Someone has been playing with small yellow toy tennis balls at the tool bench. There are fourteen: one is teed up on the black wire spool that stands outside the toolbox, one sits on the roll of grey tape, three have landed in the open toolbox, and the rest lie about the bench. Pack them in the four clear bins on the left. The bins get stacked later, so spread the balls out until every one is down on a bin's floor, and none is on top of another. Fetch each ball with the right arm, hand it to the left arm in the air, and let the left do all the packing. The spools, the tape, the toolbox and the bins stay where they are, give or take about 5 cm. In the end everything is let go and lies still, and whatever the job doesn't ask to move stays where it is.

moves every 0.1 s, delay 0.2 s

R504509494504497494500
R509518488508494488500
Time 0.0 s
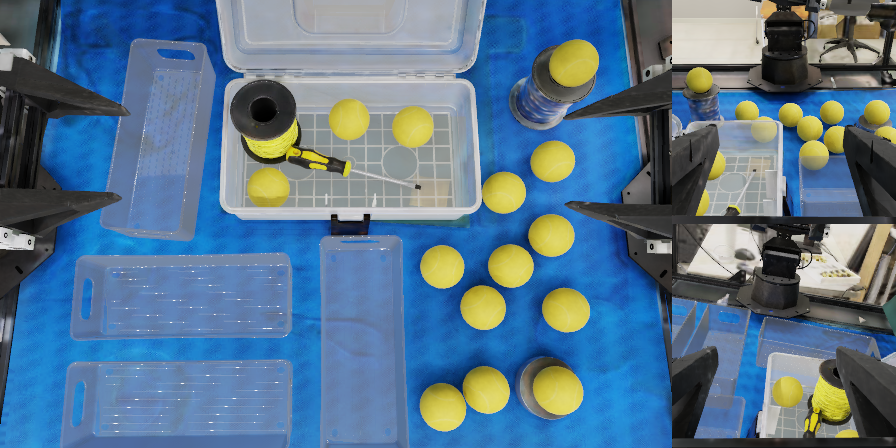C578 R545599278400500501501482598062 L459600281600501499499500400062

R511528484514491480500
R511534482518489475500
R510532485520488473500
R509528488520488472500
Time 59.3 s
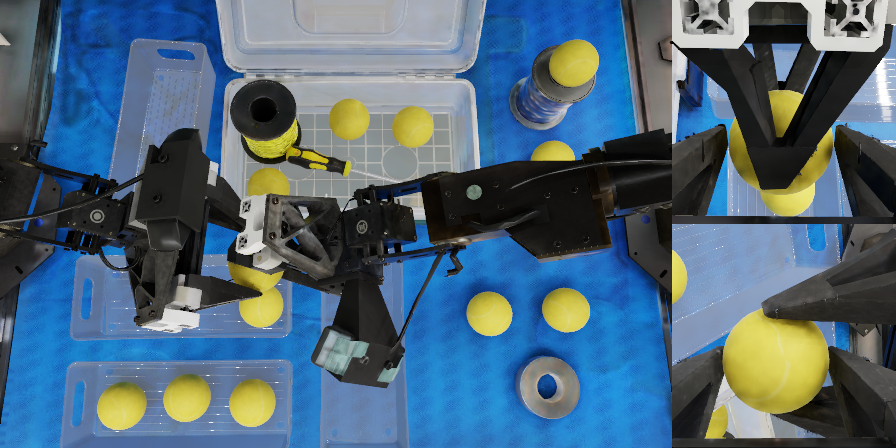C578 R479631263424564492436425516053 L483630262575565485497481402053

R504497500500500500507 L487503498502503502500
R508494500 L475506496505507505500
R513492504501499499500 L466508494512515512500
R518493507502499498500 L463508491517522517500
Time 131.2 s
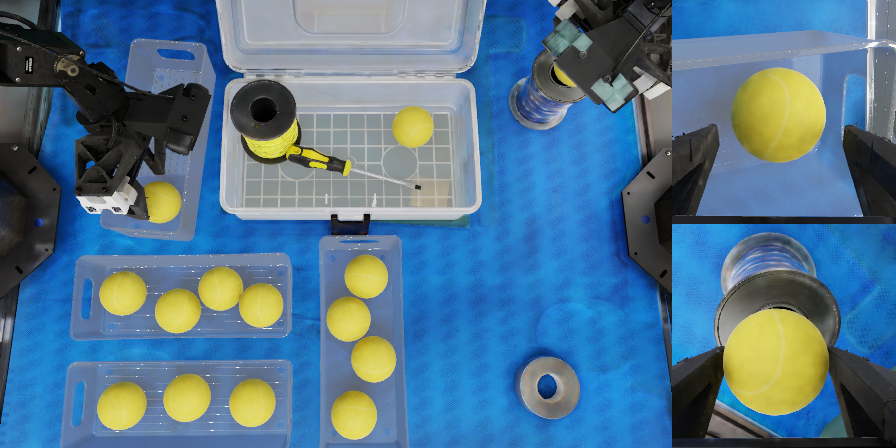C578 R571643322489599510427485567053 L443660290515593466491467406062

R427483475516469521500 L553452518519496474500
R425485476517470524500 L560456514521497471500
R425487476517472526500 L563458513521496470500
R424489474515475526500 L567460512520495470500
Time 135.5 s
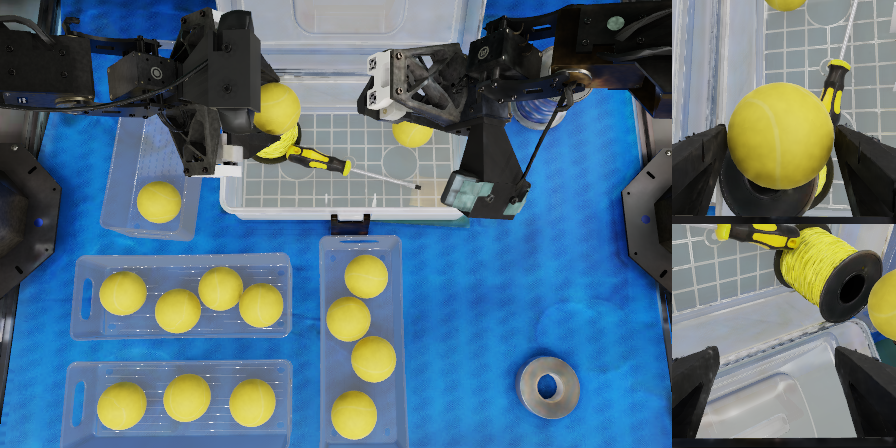C578 R515635305453587514411454495061 L479637307558578523499529404053

R520531515493504467500 L426529527504493527500
R519529514493503470500 L432529525501491524500
R517529511494502475500 L446529521500491518500
R514528510495502480500 L459528517499492513500
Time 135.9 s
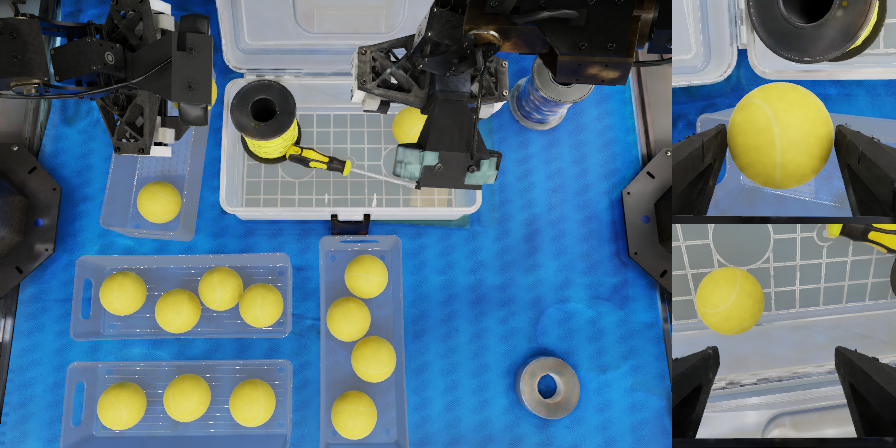C578 R522645310491599507400491503061 L455645317529591531496534406053

R510518506497501487500 L475521510499495509500
R506509503499500494500 L485514504499498506500
R504503502 L491509500499499504500
R503502501 L492508499499499503500
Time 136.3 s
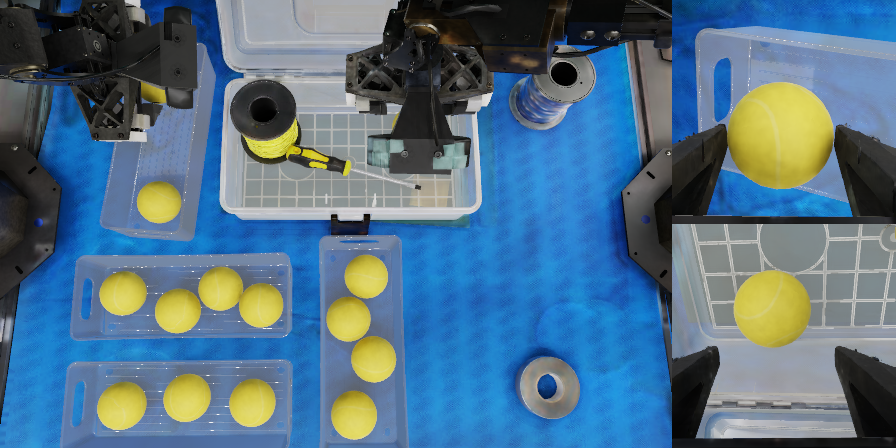C578 R524652312508600503400508505061 L446651322518593533499533406053

R504502501 L492507499499499503500
R503503501 L492507499499500503500
R503502501 L494505500
R503502501 L496504500
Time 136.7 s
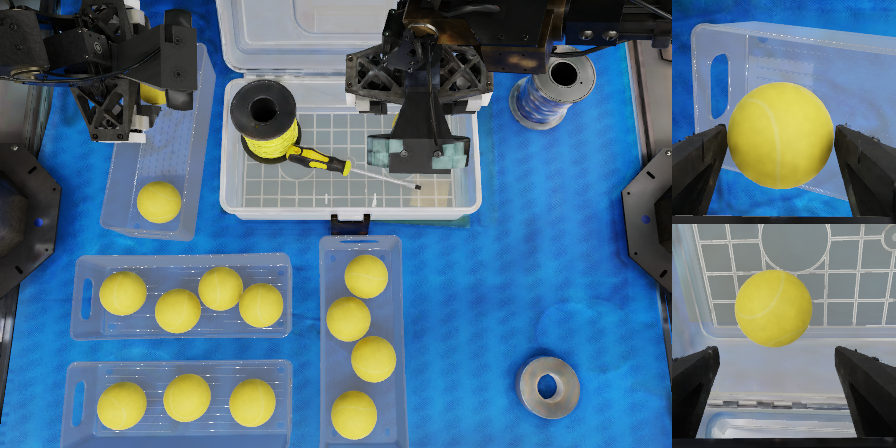C578 R525652312508600503400508505061 L445652321517593532499533406053

R502501500 L498502500
R501502499
hold
hold
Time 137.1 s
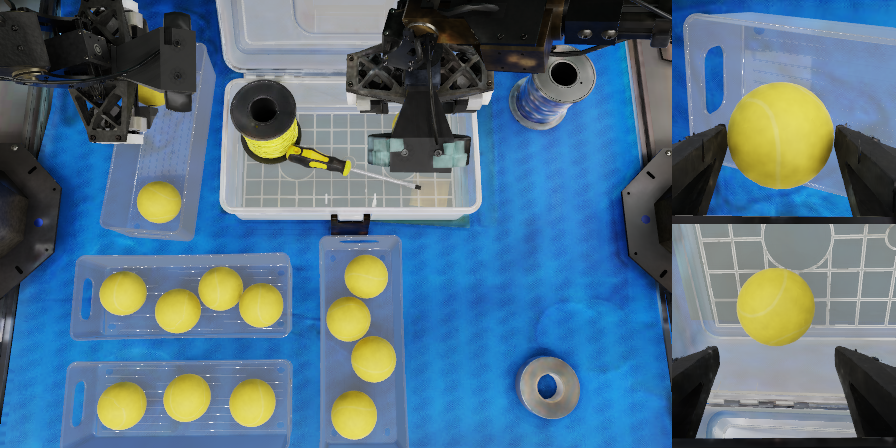C578 R525653312509600503400509505061 L444653322516594532498532405053

hold
R506514498 L502513504
R512528497 L504526509
R510536499 L505533511
R506537501 L506533511
R500529503 L505525508
R496521504 L503518506
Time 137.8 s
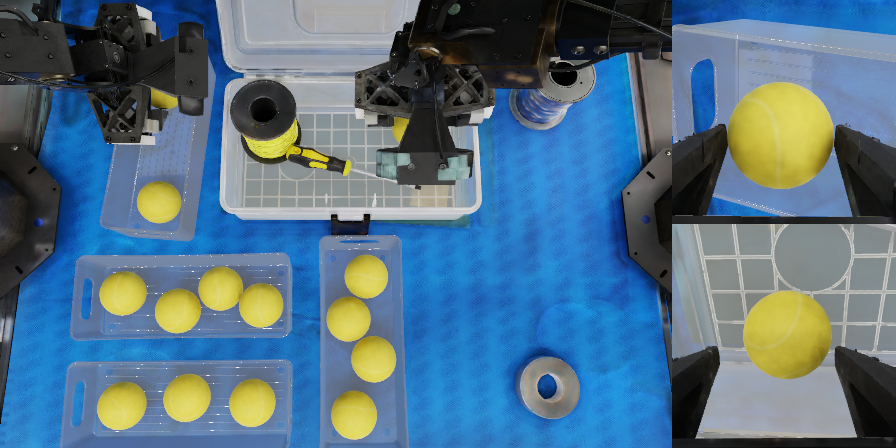C578 R528664312509600503400509504061 L446664325515594532498532405053

R496511503 L502508503
R498504502 L501503501
R497500502
R498499502
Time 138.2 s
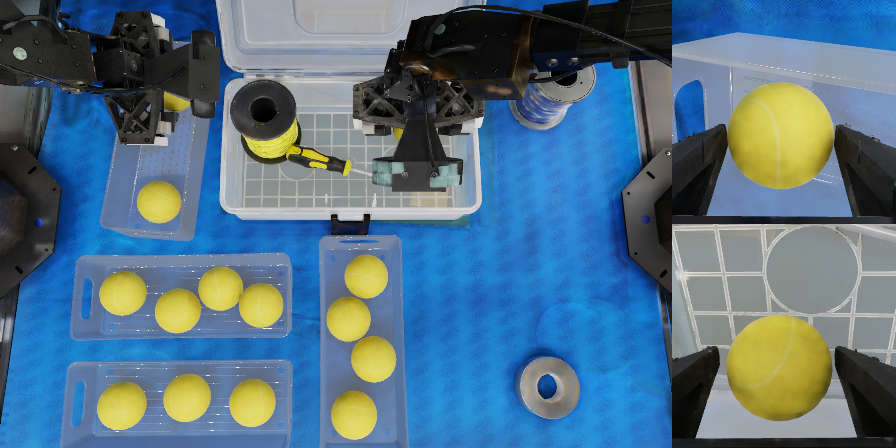C578 R527668312510599502401510504061 L446667326515594532498533405053

R497498502
R497498502
R497498501
R498499501
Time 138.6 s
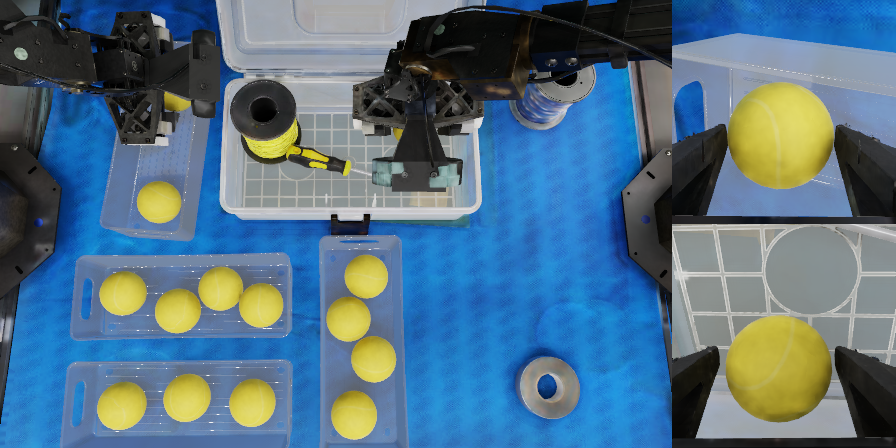C578 R527668312509600502401509504061 L446667326516594532498532405053

hold
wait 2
R500499501500500500485 L500500500500499500514
R500499500500500500485 L499499500500499500510
R500499500500500500491 L499499499500500500507
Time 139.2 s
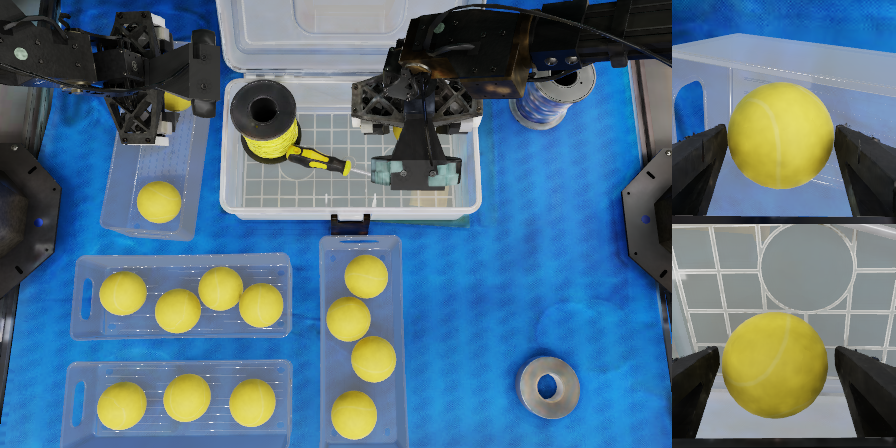C578 R527668313509600503400509504054 L446667326515594532499532405058

R500498500500500500495
R496484499500499501495 L499487495500501499500
R492470498501499504494 L498475491500502498500
R474456491504496517504 L508460480501503489500
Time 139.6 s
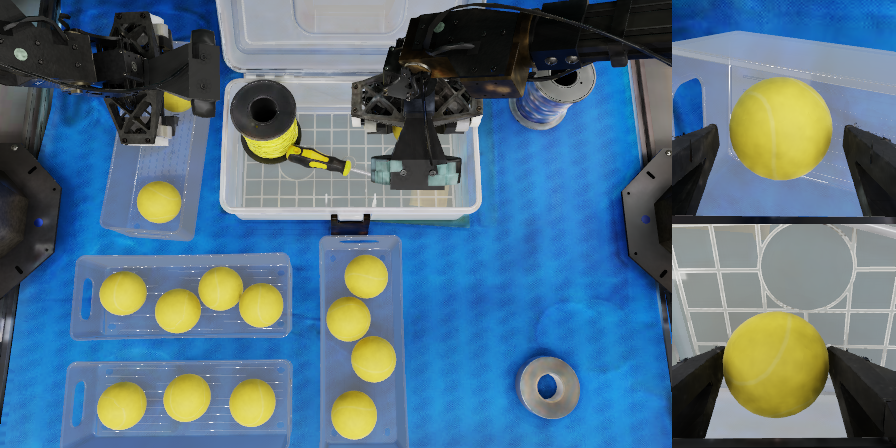C578 R527667313509600503401509504052 L446666326515594532499532405062

R458450484508494528500 L518452470502504481500
R449453479509492536500 L529448463500505473500
R450460476508492538500 L534448461498505468500
R452465477507493539500 L538451461494505467500
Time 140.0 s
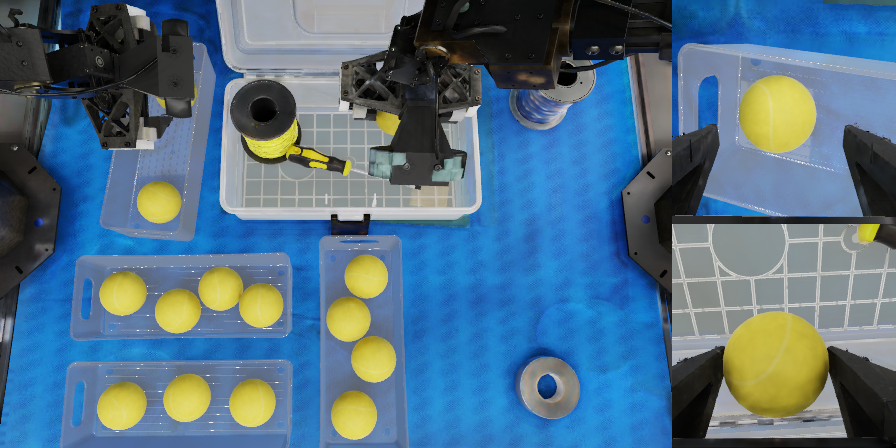C578 R512650310476596511403476497052 L452648316539586532503533406062

R451466478505494540500 L541452460492506467500
R449466478504494536500 L545459465491507474500
R449465479503494533500 L548465469492508479500
R456470484501496522500 L550478482495506488500
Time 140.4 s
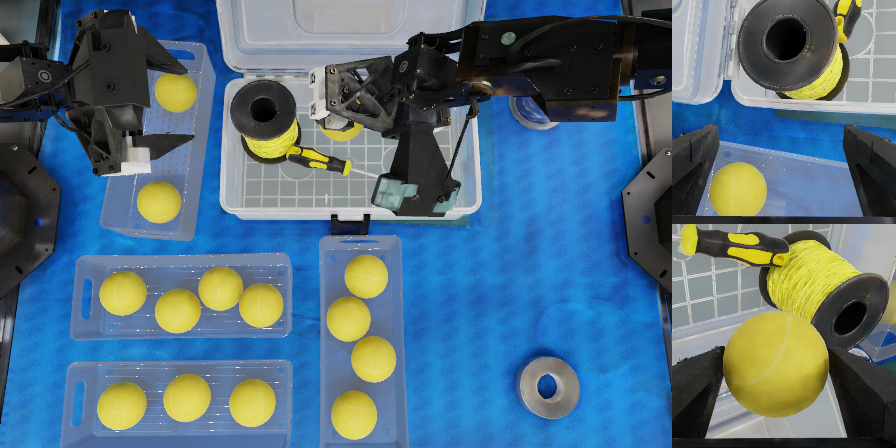C578 R494638304435575514424436487052 L466634303568570521507522403062

R462477488500497512500 L551489492498504493500
R476487493500498505500 L545496498500503497500
R487493494 L540496500500503498500
R494497494 L527494499500502498500
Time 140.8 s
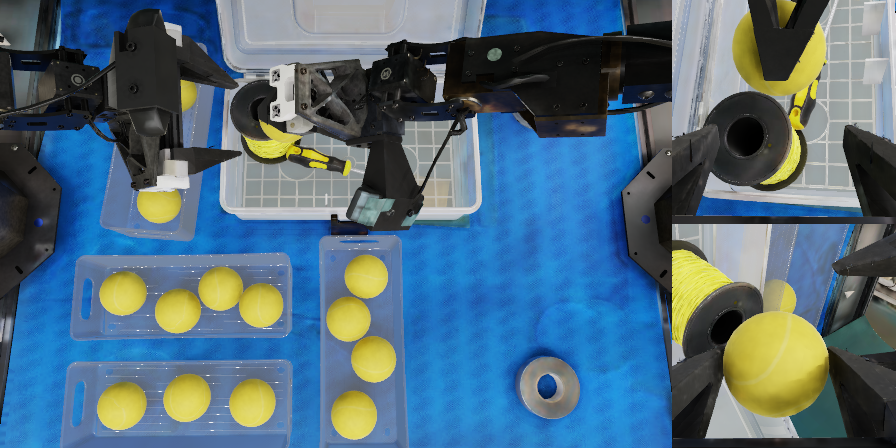C578 R484632302425564513434426484052 L479632301573566516504519402062

R496499495 L515494498
R497499495 L509493498
R497499495 L507493498
R497499495 L507492498
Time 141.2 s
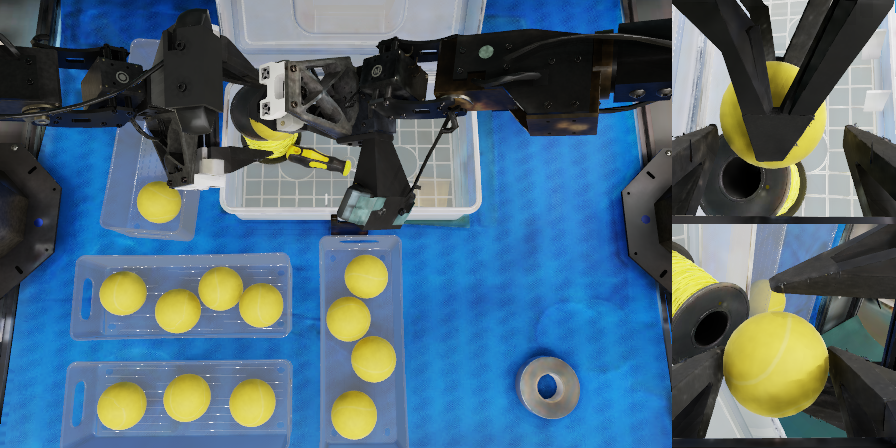C578 R483631302425564513434426484052 L484632301573566515503519402062

R498498496 L506492498
L505494499
L503497499
L502498499
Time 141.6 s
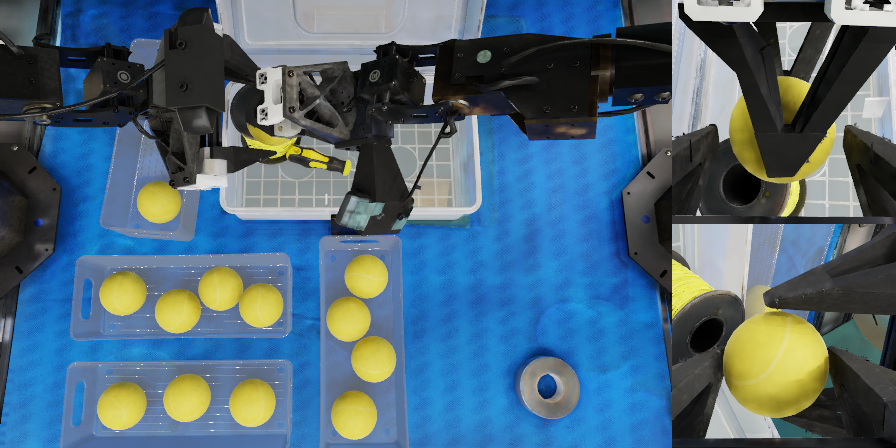C578 R482631300424564512435426483052 L485631301574565515503518402062

hold
hold
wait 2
L499500500501500500485
L499501500500500500485
